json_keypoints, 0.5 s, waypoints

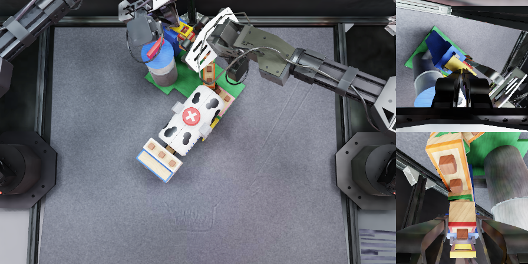R 320 17 142, 38 51 -77, -80 61 1, 31. L 335 41 182, -11 -47 -87, 16 -88 45, 0. Camera 2 -9 844, 12 0 -99, 0 -100 0
{"right": {"points": [274.3, -44.4, 234.9, 339.9, 1.5, 142.0, 299.6, 32.2, 142.6]}, "left": {"points": [348.9, 97.5, 287.1, 336.7, 32.0, 186.7, 333.5, 49.6, 177.7]}}

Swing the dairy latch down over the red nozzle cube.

{"right": {"points": [274.0, -43.2, 235.8, 328.1, 12.5, 143.7, 312.2, 24.7, 143.9]}, "left": {"points": [337.7, 89.5, 286.9, 325.0, 20.8, 188.8, 322.3, 38.1, 179.1]}}
